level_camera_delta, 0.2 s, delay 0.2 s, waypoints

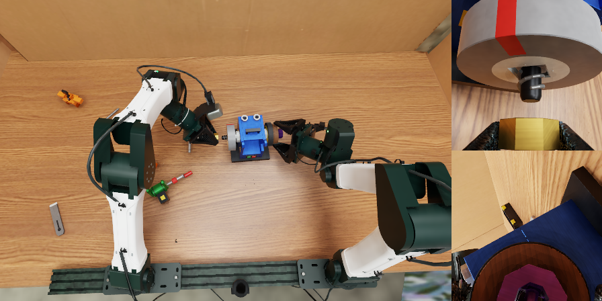R 158 695 326, -75 37 55, 5 86 -51, 68. L -31 699 313, 73 61 -29, 7 -50 -86, 29. Camera 785, 1 93 37, 100 -1 0

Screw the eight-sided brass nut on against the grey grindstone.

R500499500500499500492 L500500500500500500471
